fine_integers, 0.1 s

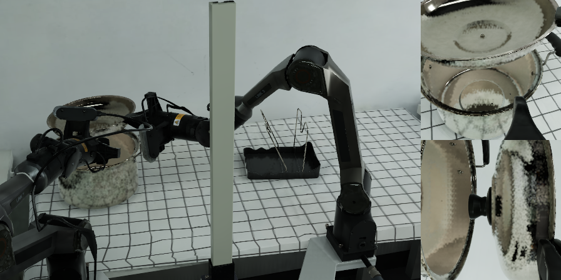R 301 136 229, 65 75 -10, 4 9 100, 2. L 204 220 216, 85 -31 -42, -35 -94 -2, 39. Camera -843 211 793, 85 -20 -48, -23 -97 0
30082,13588,22863,6858,19027,17141,176,20417,21978,21638,24666,-4635,15725,3913

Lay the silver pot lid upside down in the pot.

29932,13650,20421,6982,18807,17285,0,20416,21980,21637,24663,-4642,15708,4036
